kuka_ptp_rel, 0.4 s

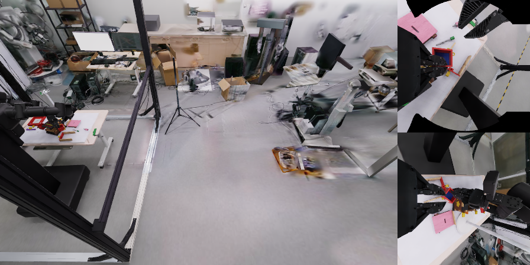R joints -49 -91 89 -120 -40 0 28, 308 -224 200, 18 68 -71, 97 -26 0, 20. L joints -74 8 -111 -79 20 8 -55, 289 -125 119, -40 -30 -87, -61 79 1, 5. Camera -1253 -1711 1713, 67 -1 -74, -2 -100 0

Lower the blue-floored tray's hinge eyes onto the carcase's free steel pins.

R: GRIP(21.4)
L: PTP_REL {A1 -0.22, A2 1.02, A3 0.04, A4 0.60, A5 -0.23, A6 -1.53, A7 -0.59}
L: GRIP(0.0)
